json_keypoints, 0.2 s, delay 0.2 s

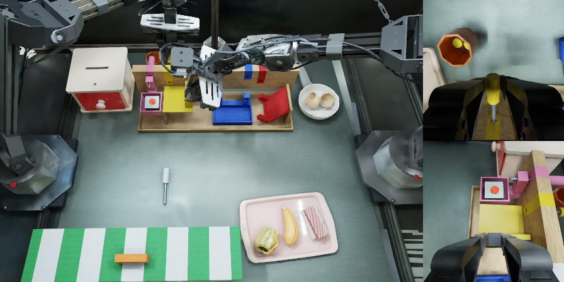R 166 73 119, 9 60 -80, 99 0 11, 18. L 326 126 91, -12 7 -99, -2 -100 -7, 14. Camera -289 26 770, 44 -1 -90, -2 -100 1
{"right": {"points": [155.3, 0.8, 214.2, 147.5, 72.6, 116.6, 185.0, 72.4, 120.8]}, "left": {"points": [339.9, 117.7, 209.7, 325.4, 108.9, 89.7, 325.9, 143.2, 92.0]}}

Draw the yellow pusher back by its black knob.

{"right": {"points": [155.3, 9.3, 217.2, 156.7, 81.4, 120.7, 176.6, 81.2, 123.0]}, "left": {"points": [339.8, 117.8, 209.5, 325.4, 116.1, 90.0, 325.7, 136.1, 91.4]}}
